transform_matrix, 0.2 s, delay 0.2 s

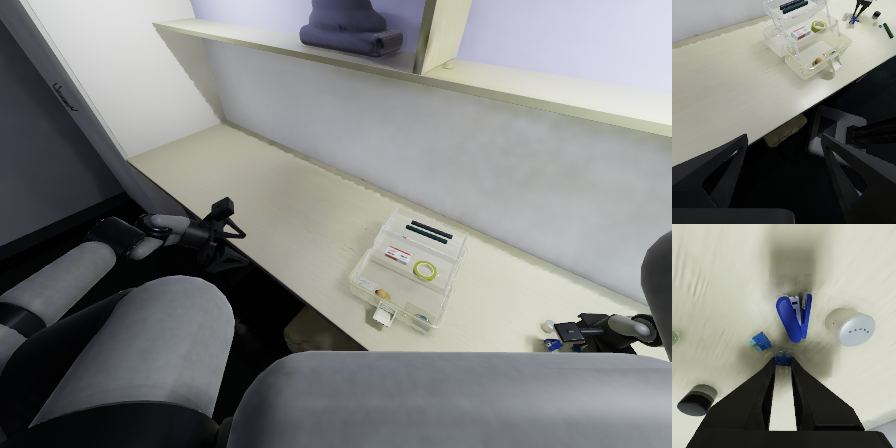R 295 -550 13, 1 0 -100, 100 -5 1, 19. L 462 292 200, 22 -71 -67, -94 -33 4, 90. Base. Camera 62 58 682, 71 1 -71, 1 -100 0
right matrix: 0.046 0.999 0.007 0.295 0.999 -0.046 -0.004 -0.550 -0.004 0.008 -1.000 0.013; gripper: 0.019
left matrix: 0.248 -0.944 0.218 0.462 -0.626 -0.328 -0.708 0.292 0.740 0.039 -0.672 0.200; gripper: 0.090
base: 0.000 0.000 0.000

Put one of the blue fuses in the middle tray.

right matrix: 0.046 0.999 0.001 0.289 0.999 -0.046 0.004 -0.544 0.004 0.000 -1.000 0.025; gripper: 0.008
left matrix: 0.250 -0.943 0.218 0.462 -0.625 -0.329 -0.708 0.292 0.740 0.041 -0.672 0.200
